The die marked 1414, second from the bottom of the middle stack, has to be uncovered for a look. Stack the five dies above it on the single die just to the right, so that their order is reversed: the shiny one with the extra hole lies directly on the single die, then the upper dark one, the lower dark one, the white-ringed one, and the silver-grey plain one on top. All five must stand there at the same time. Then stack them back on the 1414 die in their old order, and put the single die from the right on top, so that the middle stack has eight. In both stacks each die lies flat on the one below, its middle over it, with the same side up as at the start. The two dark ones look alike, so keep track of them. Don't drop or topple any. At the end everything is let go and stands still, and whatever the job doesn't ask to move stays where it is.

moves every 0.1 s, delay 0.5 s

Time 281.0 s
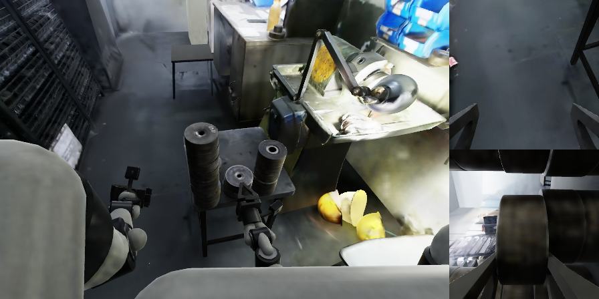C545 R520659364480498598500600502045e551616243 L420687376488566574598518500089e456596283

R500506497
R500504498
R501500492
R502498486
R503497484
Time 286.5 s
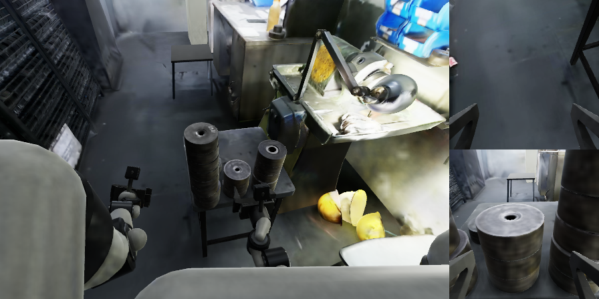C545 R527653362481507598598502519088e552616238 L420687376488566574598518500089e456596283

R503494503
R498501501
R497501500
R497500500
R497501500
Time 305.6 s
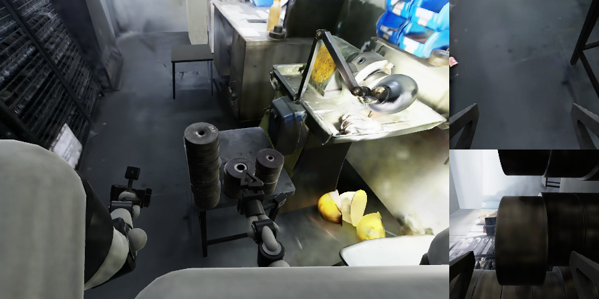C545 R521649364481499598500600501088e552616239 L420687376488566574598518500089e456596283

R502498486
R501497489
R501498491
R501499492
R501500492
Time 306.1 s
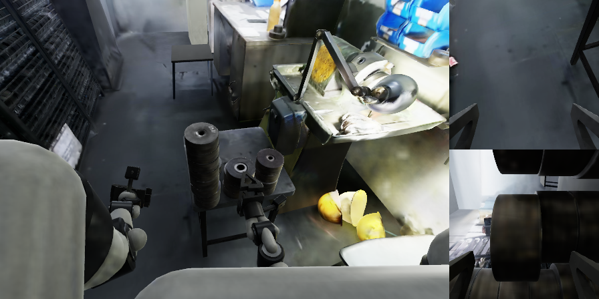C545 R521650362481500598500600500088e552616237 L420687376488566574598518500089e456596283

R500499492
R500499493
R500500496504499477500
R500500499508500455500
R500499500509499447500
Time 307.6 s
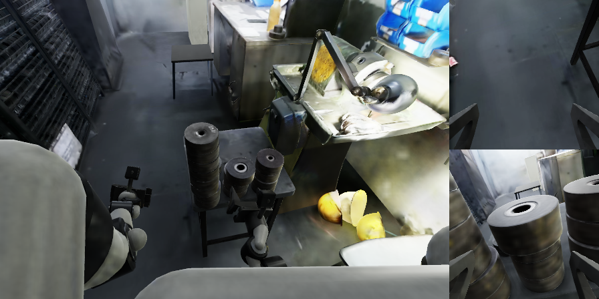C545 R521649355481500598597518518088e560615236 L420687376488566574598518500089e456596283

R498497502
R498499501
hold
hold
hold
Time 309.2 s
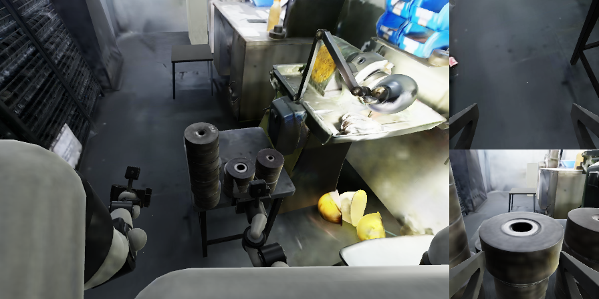C545 R521647362480498598598500520068e553616240 L420687376488566574598518500089e456596283

R495499518
R495499518
R497498516
R499498510
R500498505
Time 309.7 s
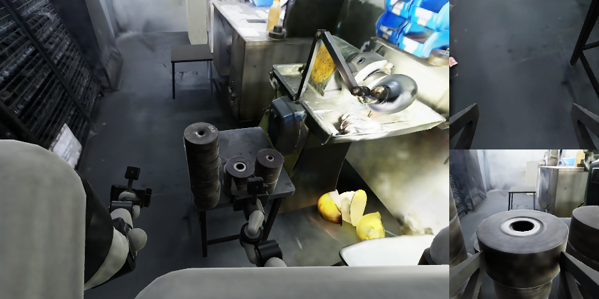C545 R519648365481499598598501519069e550616243 L420687376488566574598518500089e456596283

R501498498
R502498492
R502501492500500499520e502502491 Le501501500
R509501482500501499520e504502480
R513504470499500500512
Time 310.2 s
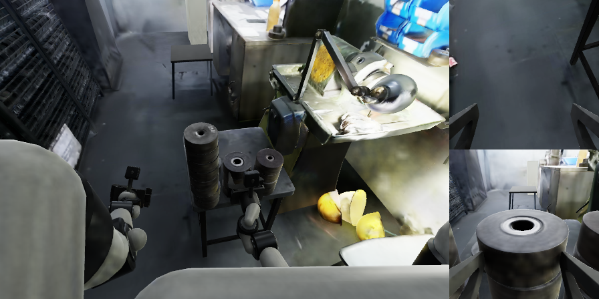C545 R517648370480500598598501520070e548616248 L420687376488566574598518500089e456596283

R510508474
R518511488
R531505500
R536502504
R533501505
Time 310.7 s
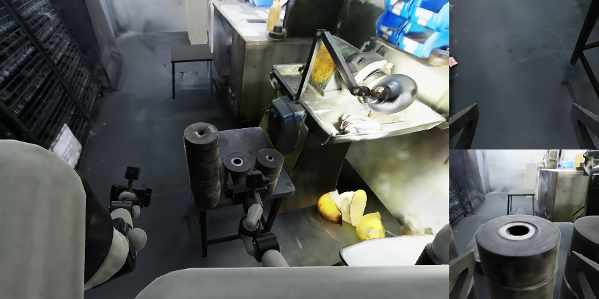C545 R520645367481498598598500519088e549616245 L420687376488566574598518500089e456596283

R528500506
R526499506
R524500505e505500502
R512500503e501501501
R510500502
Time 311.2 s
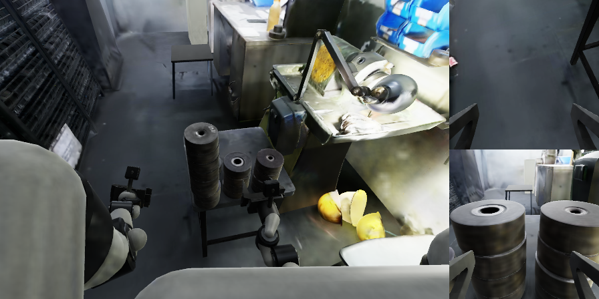C545 R532649363481500598598501519088e554616238 L420687376488566574598518500089e456596283

R510500502
R510500503
R511500503
R510500502
R510501502
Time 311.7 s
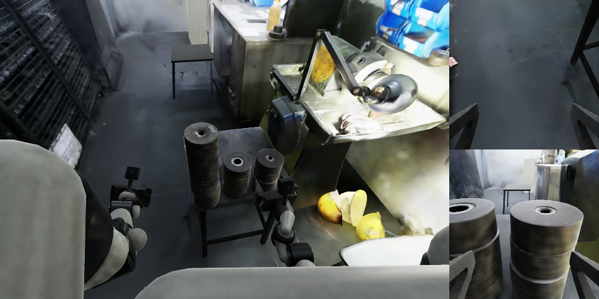C545 R541649365480501598598500520088e557616239 L420687376488566574598518500089e456596283

R510501502
R508501502
R506502500
R503503499
R503502500
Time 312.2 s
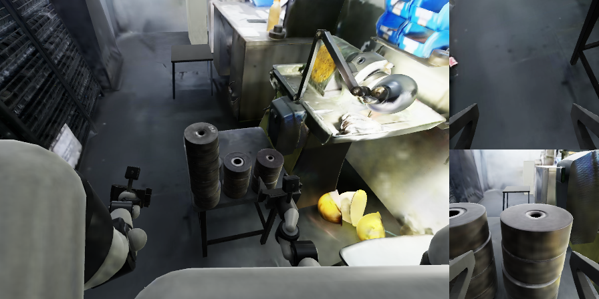C545 R545648367480500598598501520088e558616240 L420687376488566574598518500089e456596283

R503502500
R503502500
R502501500
hold
hold
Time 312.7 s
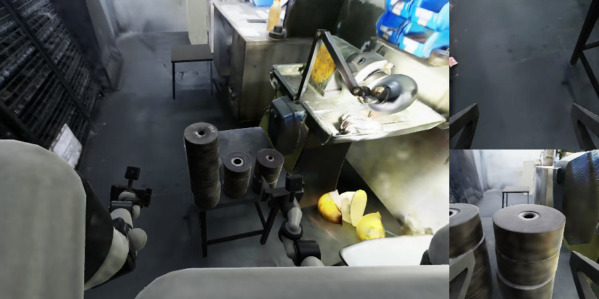C545 R547648367480500598598501520088e559616241 L420687376488566574598518500089e456596283

hold
R499501510
R498501520
R498498527
R496494529
R496496523
R497498516
R497499510
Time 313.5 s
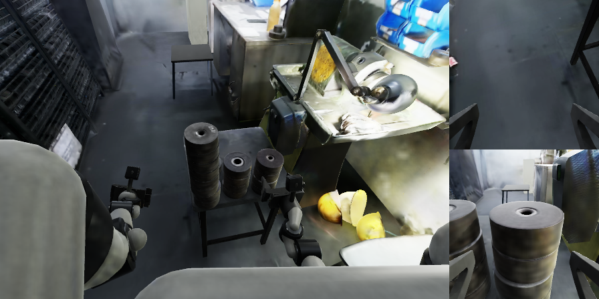C545 R547650369480501598598500520088e559616243 L420687376488566574598518500089e456596283

R498499507
R499498505
R499498504
R500498503501501499483
R500498503500501499483
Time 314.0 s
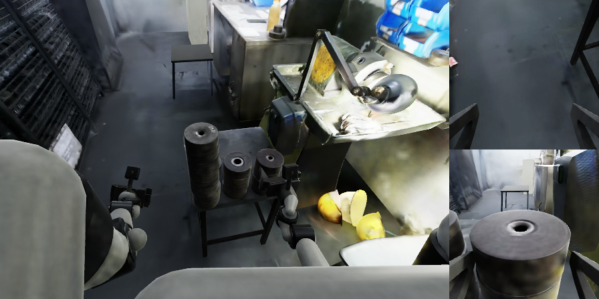C545 R547649379480500598598501520088e558615253 L420687376488566574598518500089e456596283

R499498503500501499484
R500497503
R501498498
R502498493
R502499485
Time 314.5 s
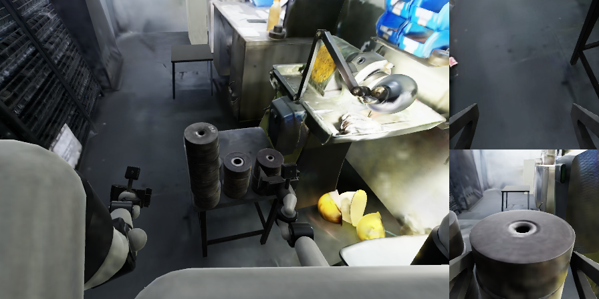C545 R546650380479500598598500521089e558614255 L420687376488566574598518500089e456596283

R502497481
R503496481
R502497483
R501498487
R500497491
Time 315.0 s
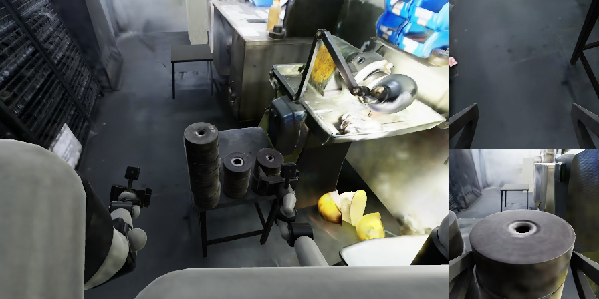C545 R546650380480502598598500520089e557615253 L420687376488566574598518500089e456596283

R500498494501500501514
R500497496
R500497491
R501500486
R502504484
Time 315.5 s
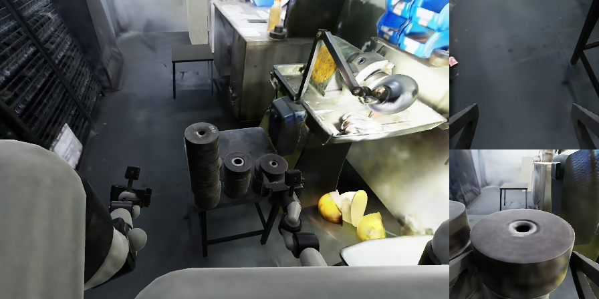C545 R548650373481502598598499519088e559616246 L420687376488566574598518500089e456596283

R501507487
R501505490499500504500
R501502490499500507500
R499503489499499508500
R498505488498499508500
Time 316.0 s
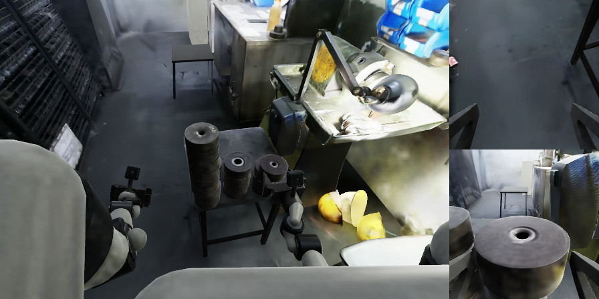C545 R549647370481500598598499519088e559616243 L420687376488566574598518500089e456596283

R499506488498499508500
R499505491498499506500
R499505494495499523500
R499503496492499542500
R499501496492500549500
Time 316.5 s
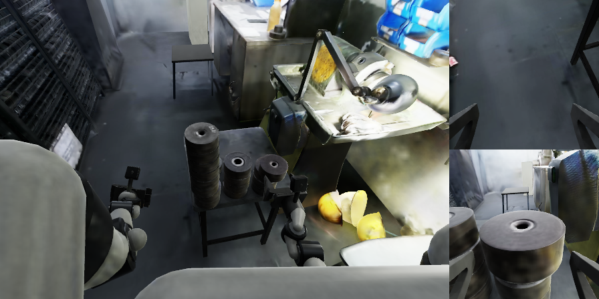C545 R549648367481499598598507519088e559616240 L420687376488566574598518500089e456596283

R497501496492500549500
R497501496492500550500
R498501497492500550500
R498500497492500549500
R499500498495501529500e494501501 Le501501500
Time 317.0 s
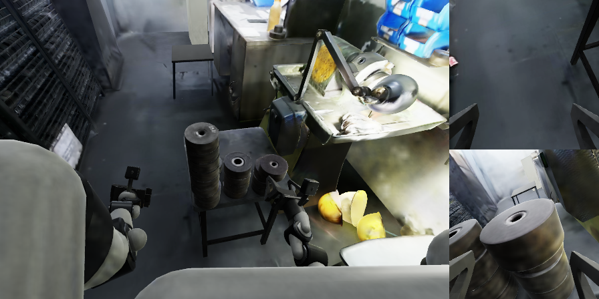C545 R550649365480501598586548517088e557616236 L420687376488566574598518500089e456596283

R499501498495501529500
R499502498496500521500
R499502498498500509500
R500503498
R499503498
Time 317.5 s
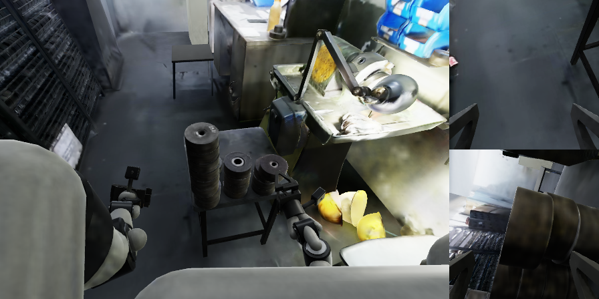C545 R550649364480501598522597504088e550617236 L420687376488566574598518500089e456596283

R499503498
R499502498
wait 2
R500501506500500500487
R500502512500500500487
R499502515500500500492
R499496516
R499497512501500500460
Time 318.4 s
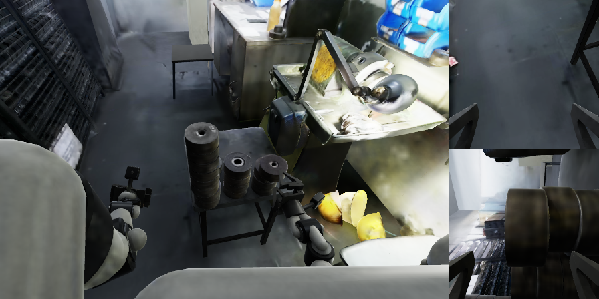C545 R549648364480500598501600500088e549617237 L420687376488566574598518500089e456596283

R499500508501500499460
R499500504501500499466
R500501502500500499486
R500501501500500499487
R500501501500500499487
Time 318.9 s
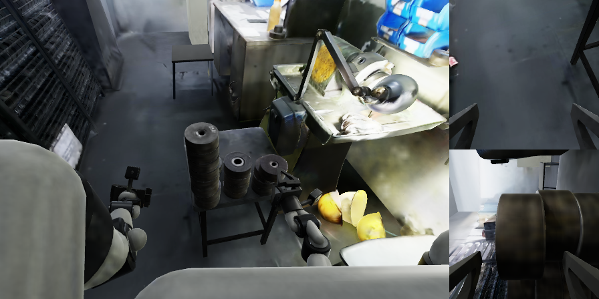C545 R549650369480501598500600499068e549617241 L420687376488566574598518500089e456596283

R499492505
R498483509
R499486508
R500489506
R500490505
R499490505
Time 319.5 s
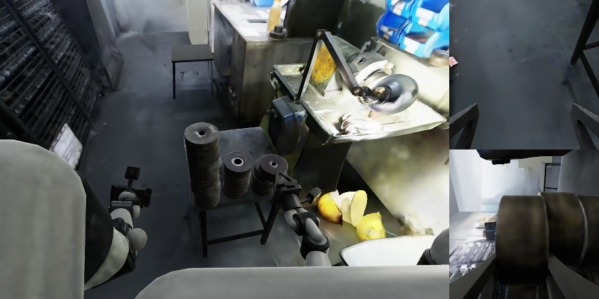C545 R549649370481500598500600500041e549617242 L420687376488566574598518500089e456596283

R500490505
R500490505
R500490505
R500491504
R500492503
R500492503
R500492503
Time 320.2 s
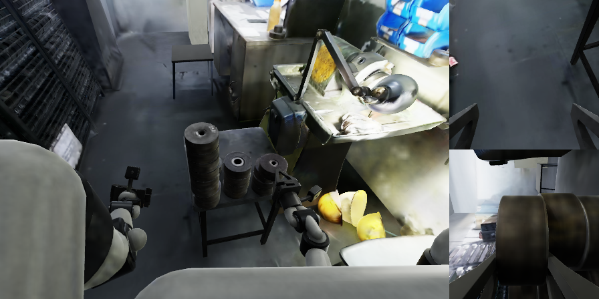C545 R549649371481503598501600497041e549617242 L420687376488566574598518500089e456596283

R500493503
R500493503
R500493503
R500493503
R500494503
R500494503
R500494502
R500494502
R500494502
R500495502
R500495502
R500495502
R500495502
R500495502
R500495502
R500495502
R500496502
R500496502
R500496501
R500498501
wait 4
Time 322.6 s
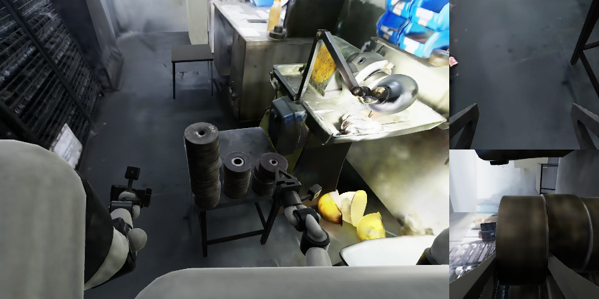C545 R549648371481503598501600497041e549617243 L420687376488566574598518500089e456596283

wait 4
R499496498
R500491497
R500492497e503501495 Le501501500
R501483493
R501476487
R501465479
R499477485e501500482 Le501501500
R494479482
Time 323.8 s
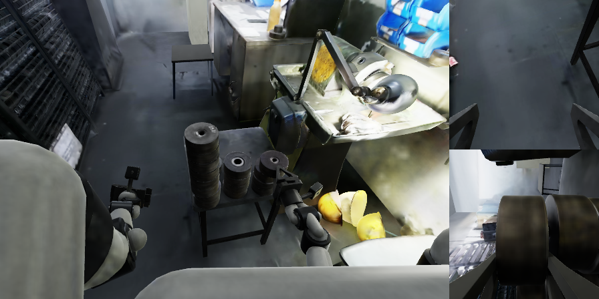C545 R549645371481501598501600499041e549617242 L420687376488566574598518500089e456596283

R495495486496499499490e506500485 Le501501500
R485500489
R472505495
R476504495e498499493 Le501501500
R480502496
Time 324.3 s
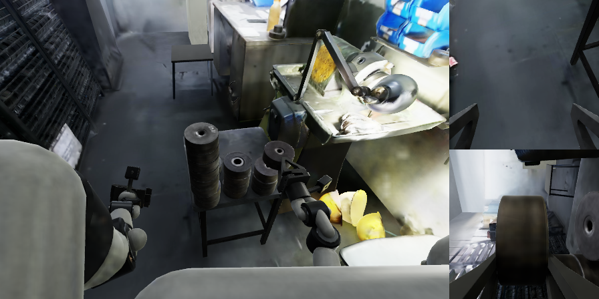C545 R549630367481500598500600500041e548617235 L420687376488566574598518500089e456596283

R497502498e506500497 Le501501500
R503502498e511500497 Le501501500
R487504498
R485503499e504500499 Le501501500
R474503500
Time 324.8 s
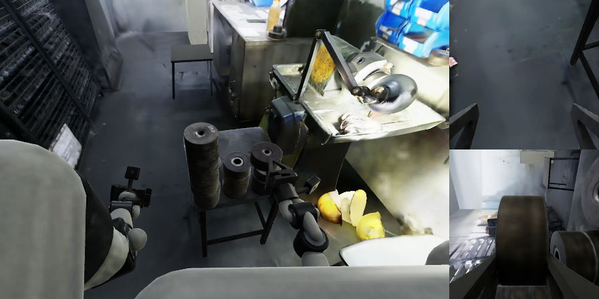C545 R538629363479501598500600498041e548616231 L419687376488566574598518500089e456596283

R485504500e503500501 Le501501500
R495504499e509500501 Le501501500
R493502500
R494501500e506500502 Le501501500
R484504500
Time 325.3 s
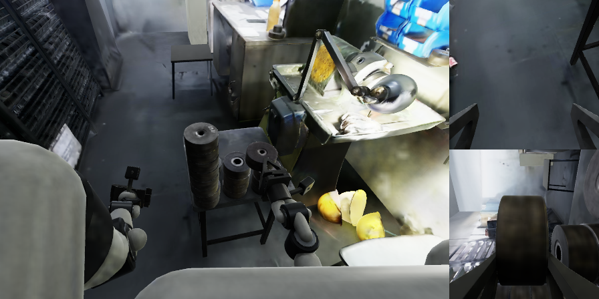C545 R533629363480502598500600498041e550616231 L420687376488566574598518500089e456596283

R489505500e505500503 Le501501500
R489507500
R490506501
R493503501e501500503 Le501501500
R491501501
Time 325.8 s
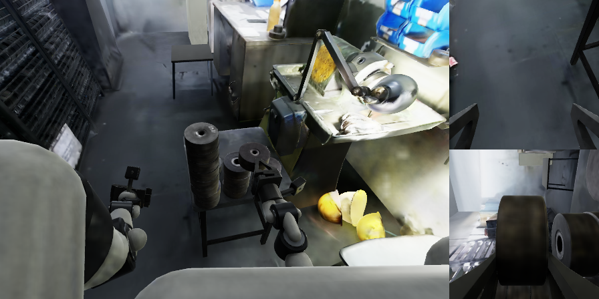C545 R528629363481502598499600498041e552616232 L420687376488566574598518500089e456596283

R492500502
R495500502
R498500501e502500502 Le501501500
R500502501
R500504502
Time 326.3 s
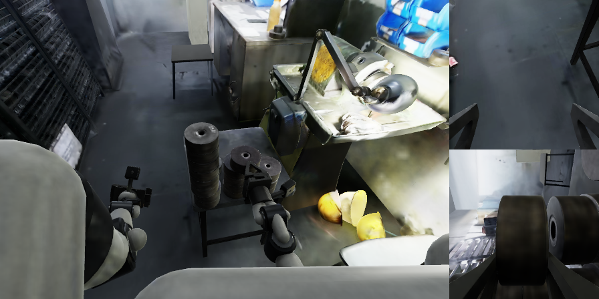C545 R522633363480503598499600496041e553616233 L420687376488566574598518500089e456596283

R499508501
R499509500
R500508501
R501503502
R502499503
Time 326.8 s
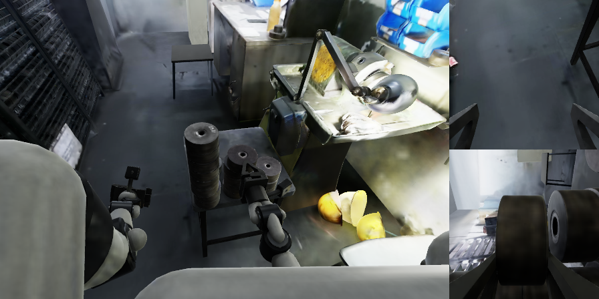C545 R520633364480502598499600497041e554616235 L420687376488566574598518500089e456596283

R502496503
R502496502
R502498501
R502498501
R502499501
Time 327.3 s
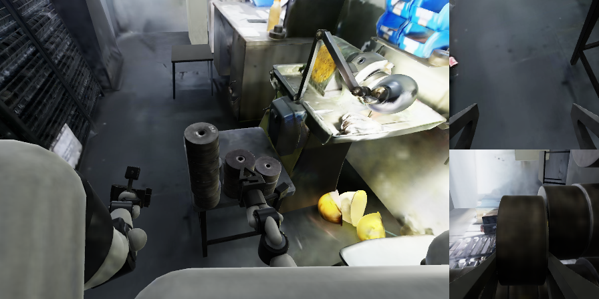C545 R519637363479504598500600496041e554616235 L420687376488566574598518500089e456596283

hold
hold
hold
hold
R500502499
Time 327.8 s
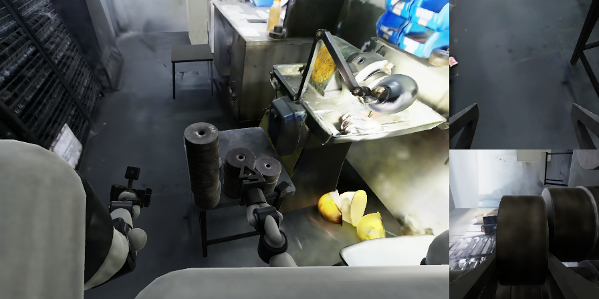C545 R519636364480503598500600497041e553616236 L420687376488566574598518500089e456596283

R500504499
R500507499
R500510499
R500515498
R500516496
R500516495
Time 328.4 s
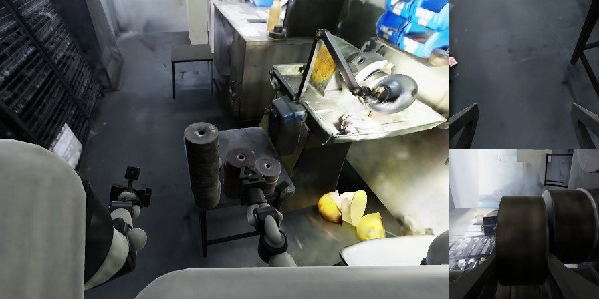C545 R519636364480503598501600498041e553616236 L420687376488566574598518500089e456596283

R501519494
R500518494
R500518495496500500490
R500518495496500500490
R500517495496500500490
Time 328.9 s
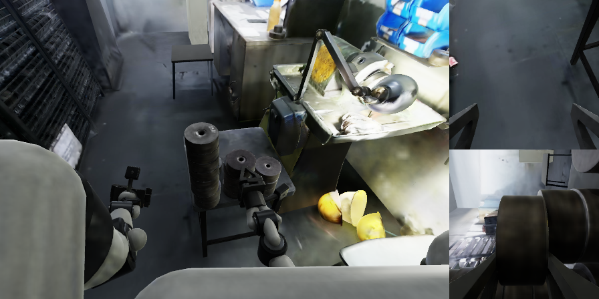C545 R519639364480501598501600500041e553616236 L420687376488566574598518500089e456596283

R500517494495500500490
R500517495495500500490
R500517494495500500490
R500516495496500500490
R500516495496499500490
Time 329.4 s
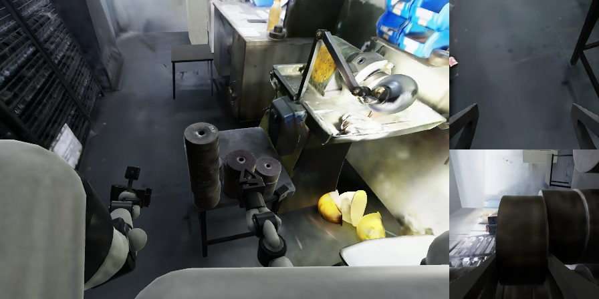C545 R519639364481498598500600502041e552616236 L420687376488566574598518500089e456596283

R500515495496499499490
R500515495496499499540
R500514495496499499540
R499514495496499499540
R499513495496500499520
R500510496497500499507
R500506497
R499504498
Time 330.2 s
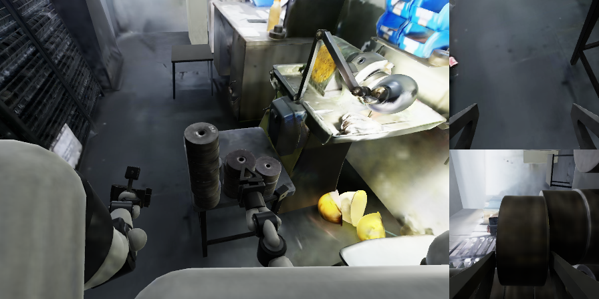C545 R519639364481497598499600502059e552616236 L420687376488566574598518500089e456596283

R500504499
R501501492
R502498487
R503498484
R501497490
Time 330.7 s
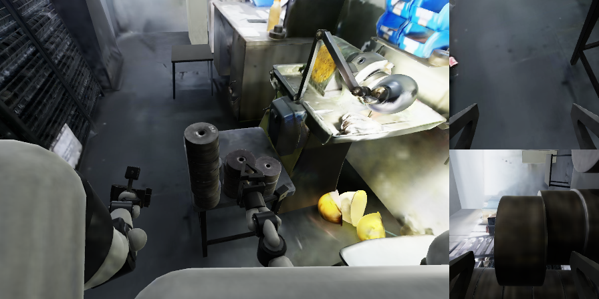C545 R519639364481499598499600501088e552616236 L420687376488566574598518500089e456596283

R500498492
R500499492
R501499492
R501499492
R501498492
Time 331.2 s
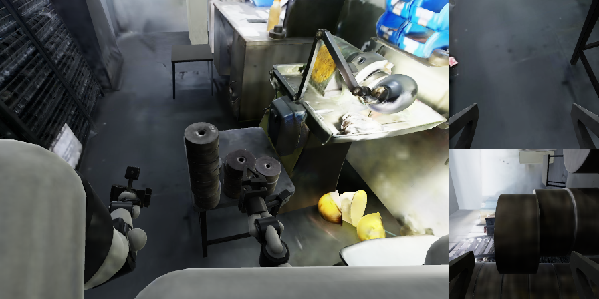C545 R521640360481500598500600500088e553616232 L420687376488566574598518500089e456596283

R501498493
R500499495504500478500
R500499498508500456500
R499499500510499447500
R501498502510499446500
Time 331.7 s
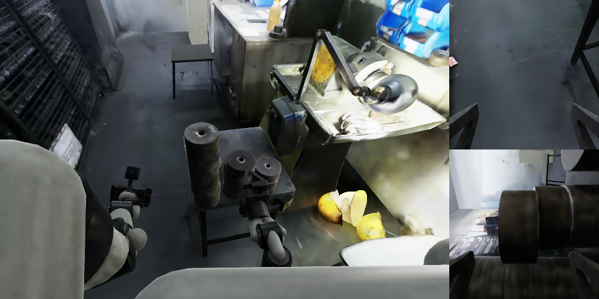C545 R521640356481501598500600499088e555615229 L420687376488566574598518500089e456596283

R500498501510499446500
R499498502510499447500e507500509
R500499502510500447500e501501505
R501500501509500448500
R501500501505500470500
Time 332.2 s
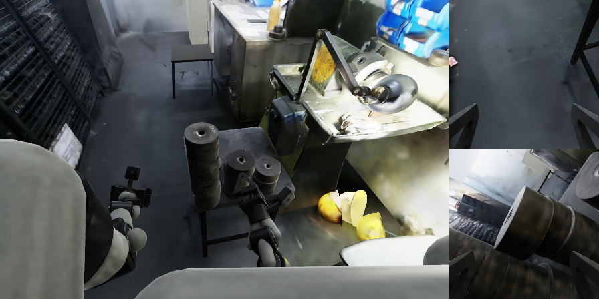C545 R521639354481500598556582510088e559615229 L420687376488566574598518500089e456596283

R501497503503500491500e499501501
R499498502e494502498
R498499501
hold
hold
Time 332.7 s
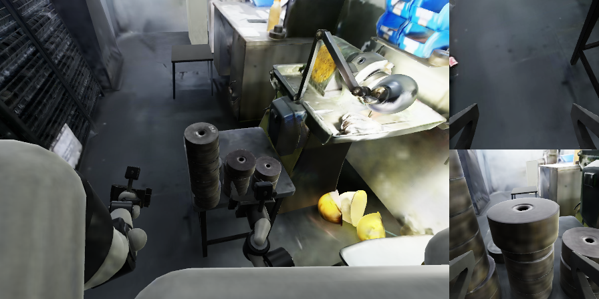C545 R521639354481500598598505519088e563615233 L420687376488566574598518500089e456596283

R498500508500499499481
R497500515500499499481
R497498517500500500490e478504505
R498494518e473504502
R498497512
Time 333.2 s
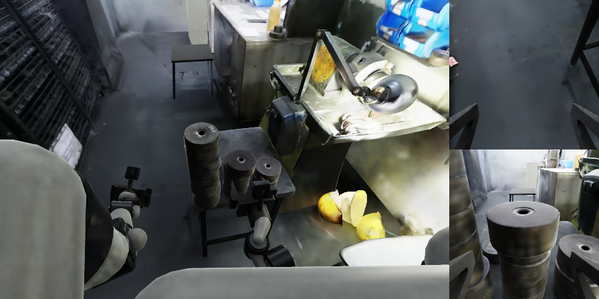C545 R521639354481499598598501519088e563615234 L420687376488566574598518500089e456596283

R497500507
R497501507e483501501
R497500505e490501501 Le501501500
R499499506
R499499509
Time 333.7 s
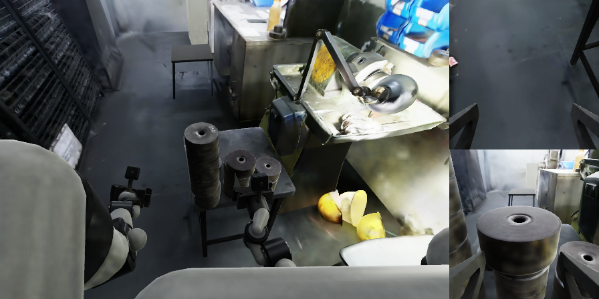C545 R521638361481499598598499519068e557616236 L420687376488566574598518500089e456596283

R498499512
R498499516
R497498519
R497497518e485500513
R498496517e486500511
